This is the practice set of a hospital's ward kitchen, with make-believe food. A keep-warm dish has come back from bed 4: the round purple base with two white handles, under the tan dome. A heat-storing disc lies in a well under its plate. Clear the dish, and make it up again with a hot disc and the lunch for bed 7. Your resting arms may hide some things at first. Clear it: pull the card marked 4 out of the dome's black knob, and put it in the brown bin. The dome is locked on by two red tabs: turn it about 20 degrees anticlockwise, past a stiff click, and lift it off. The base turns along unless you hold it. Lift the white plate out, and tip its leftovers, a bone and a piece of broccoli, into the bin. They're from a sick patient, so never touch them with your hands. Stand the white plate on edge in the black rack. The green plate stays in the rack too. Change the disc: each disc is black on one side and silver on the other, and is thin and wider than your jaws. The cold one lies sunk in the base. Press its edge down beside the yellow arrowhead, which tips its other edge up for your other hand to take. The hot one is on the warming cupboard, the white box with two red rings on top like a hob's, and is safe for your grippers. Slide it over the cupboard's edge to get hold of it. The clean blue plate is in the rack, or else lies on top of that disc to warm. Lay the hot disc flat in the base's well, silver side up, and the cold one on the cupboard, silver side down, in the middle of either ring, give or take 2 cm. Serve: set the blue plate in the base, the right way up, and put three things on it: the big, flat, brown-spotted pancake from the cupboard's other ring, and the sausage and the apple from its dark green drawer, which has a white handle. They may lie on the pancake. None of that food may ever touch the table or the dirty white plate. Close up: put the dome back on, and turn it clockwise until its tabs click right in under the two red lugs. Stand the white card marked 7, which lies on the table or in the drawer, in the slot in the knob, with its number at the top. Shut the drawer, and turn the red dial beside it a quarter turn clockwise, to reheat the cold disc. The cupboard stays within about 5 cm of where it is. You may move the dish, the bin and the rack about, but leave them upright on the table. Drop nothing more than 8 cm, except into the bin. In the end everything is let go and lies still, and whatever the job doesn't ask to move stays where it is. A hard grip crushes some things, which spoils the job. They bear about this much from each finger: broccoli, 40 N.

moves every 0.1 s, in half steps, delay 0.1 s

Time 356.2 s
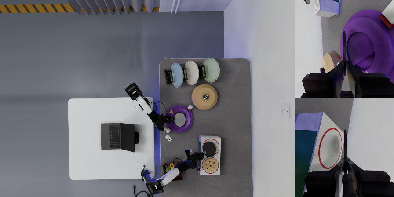C589 R608961154582542540537409519005 L551981215586551496449586495005

R522498499502514494496 L508496500508504494495
R522496501502514494496 L508494502508504492495
R518492499502512494496 L508492500504502494495
R512492497500508494496 L506490498498500494495
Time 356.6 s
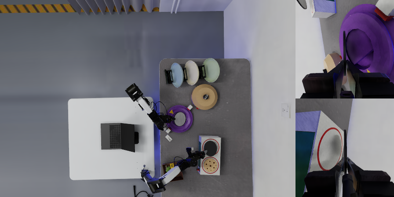C589 R611963156583541537538409516005 L551983216586550497450586505005

R508490492500506494496 L506486496494500494495
R508490492500506494496 L506486496494498494495
R508492494500506494496 L504488496494498496495
R508492492500506496496 L504488496492498496495
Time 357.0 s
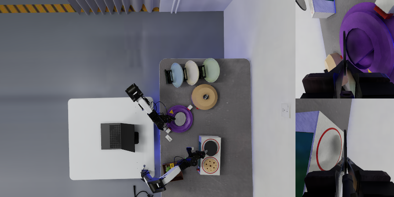C589 R611962156584540536537408516005 L551982216587550497450587505005

R504496494 L504490498494498496495
R502498498 L502494498
hold
hold
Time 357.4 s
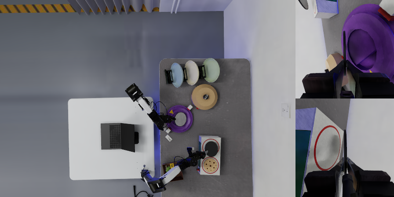C589 R612962155585539534536408515005 L552981215588548497452588503005

hold
hold
R506510504 L498512498
R514524507 L496524496
R516530507 L500526496
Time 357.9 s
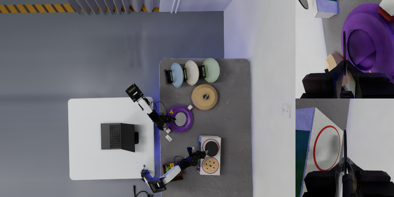C589 R613963155585539534536408515005 L552983215588548497452588503005

R514528507 L506518496
R510512504 L504508498
R504502502
hold
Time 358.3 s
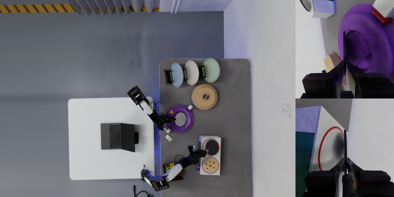C589 R615967157585539534536408515005 L552986215588548497452588502005

L500504498
R500500498500500500519 L500504498500502502519
R500500498500500500519 L500502498500502502519
R500502500498500500513 L498502498500502502513
